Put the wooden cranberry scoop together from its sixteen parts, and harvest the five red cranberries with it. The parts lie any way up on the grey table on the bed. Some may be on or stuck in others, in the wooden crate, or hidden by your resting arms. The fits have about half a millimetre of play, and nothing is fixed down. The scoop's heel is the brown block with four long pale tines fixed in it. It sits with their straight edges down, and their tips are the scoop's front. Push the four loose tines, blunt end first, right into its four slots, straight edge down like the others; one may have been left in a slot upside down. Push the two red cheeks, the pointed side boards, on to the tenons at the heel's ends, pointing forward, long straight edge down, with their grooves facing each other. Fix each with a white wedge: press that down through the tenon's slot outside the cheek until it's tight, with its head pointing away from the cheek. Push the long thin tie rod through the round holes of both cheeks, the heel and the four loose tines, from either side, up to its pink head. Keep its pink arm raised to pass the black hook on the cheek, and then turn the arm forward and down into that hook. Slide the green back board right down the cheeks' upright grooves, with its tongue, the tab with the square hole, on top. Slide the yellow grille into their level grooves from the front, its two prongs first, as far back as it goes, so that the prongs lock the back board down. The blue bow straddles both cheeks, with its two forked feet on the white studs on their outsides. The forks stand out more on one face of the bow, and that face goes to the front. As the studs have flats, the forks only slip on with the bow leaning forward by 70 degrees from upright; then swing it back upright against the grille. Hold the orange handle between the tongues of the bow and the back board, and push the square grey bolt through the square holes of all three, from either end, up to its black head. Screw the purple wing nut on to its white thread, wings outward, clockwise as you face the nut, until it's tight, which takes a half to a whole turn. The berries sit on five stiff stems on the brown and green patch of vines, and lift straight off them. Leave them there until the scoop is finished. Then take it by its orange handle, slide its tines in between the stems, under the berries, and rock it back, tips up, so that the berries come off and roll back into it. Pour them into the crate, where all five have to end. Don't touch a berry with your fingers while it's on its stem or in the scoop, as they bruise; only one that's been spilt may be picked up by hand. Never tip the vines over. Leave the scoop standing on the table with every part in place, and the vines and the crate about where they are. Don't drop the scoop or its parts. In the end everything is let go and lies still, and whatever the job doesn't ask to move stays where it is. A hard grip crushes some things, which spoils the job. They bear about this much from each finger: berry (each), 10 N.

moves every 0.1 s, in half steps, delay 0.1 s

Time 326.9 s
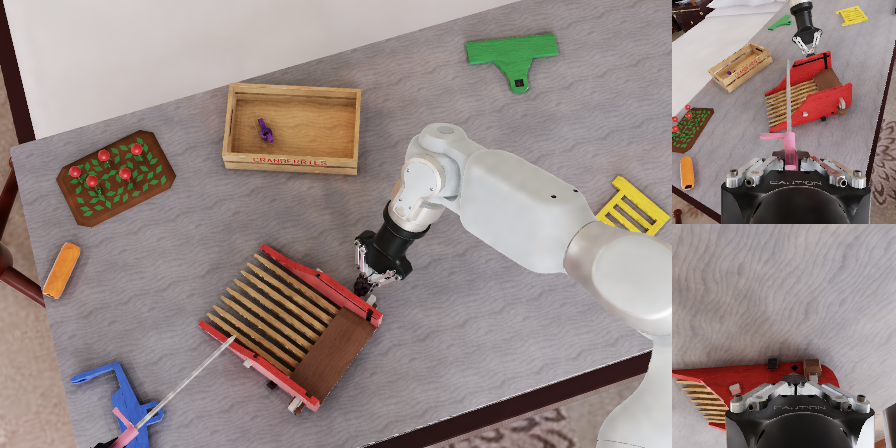C570 R513836337463584460575502434000e593727312 L439795278540568561568523431014e402731145

L512536468492494492490
L515538471491494494490
L521550466491492494490
L527560457490492491490
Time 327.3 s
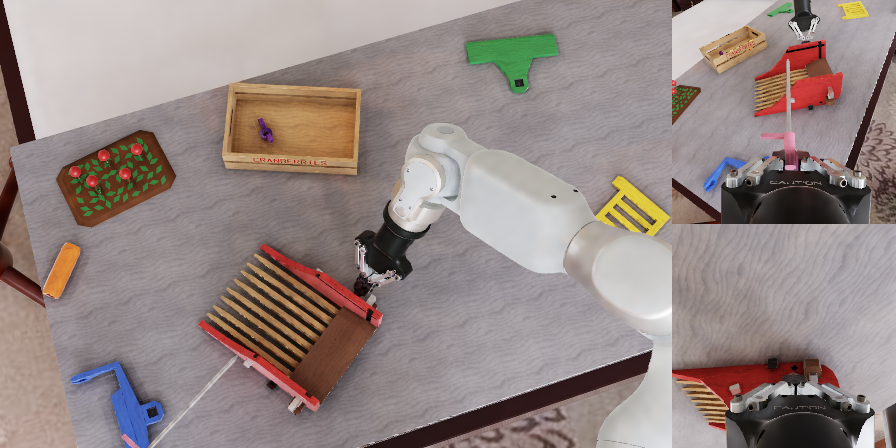C570 R513836337463584460575502434000e593727312 L441804272540570560574515434014e405727142

L519538472493496494490
L522538477495496495490e496478507
L527552476495494495490e490474514
L538564464492496492490
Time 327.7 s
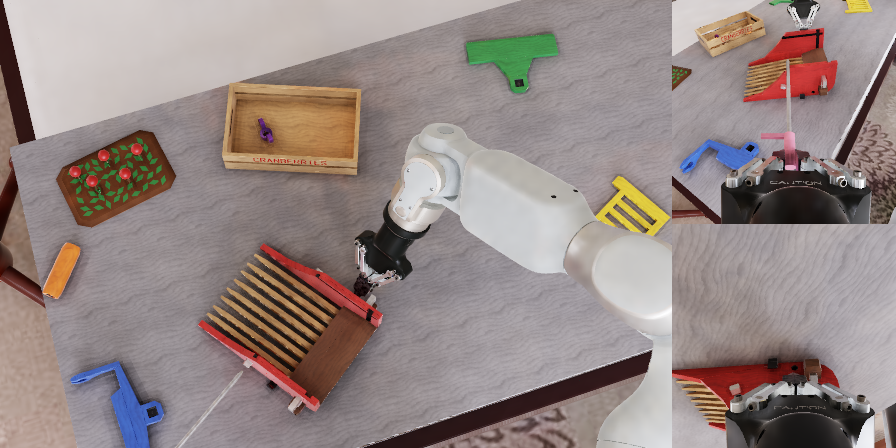C570 R513836337463584460575502434000e593727312 L445814267539571559578509437014e405724142

L526538478495498495490
L529538482495498497490
L535552484497498497490
L542552481497500495490
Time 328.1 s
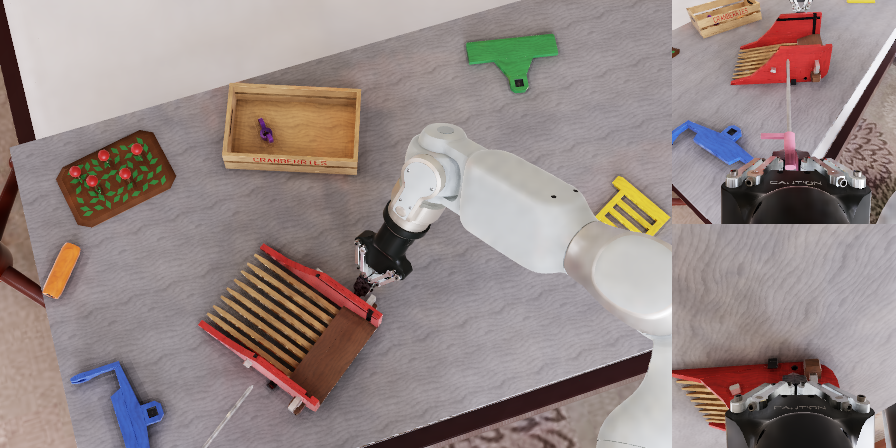C570 R513836337463584460575502434000e593727312 L450823263539571558579505439014e402723146

L537546484
L531542491
L529536491497500497490e469504542
L518522494e480500530
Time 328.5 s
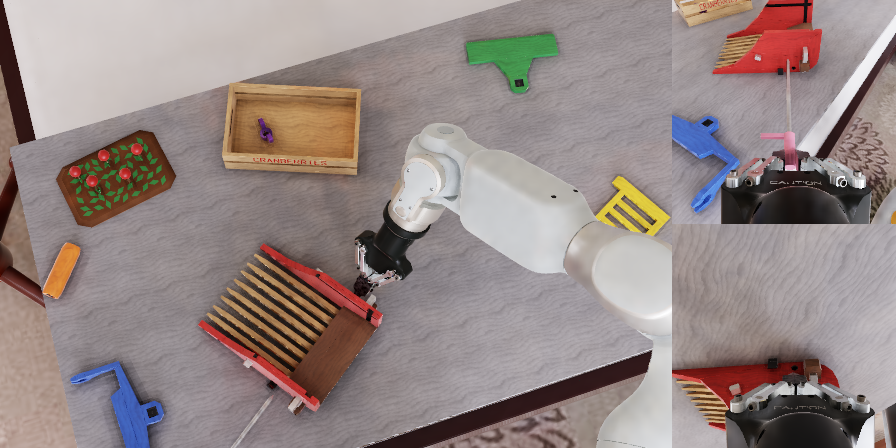C570 R513836337463584460575502434000e593727312 L456831261540571558580504440014e397724153

L511518497
L504520499
L507522496
L505518497
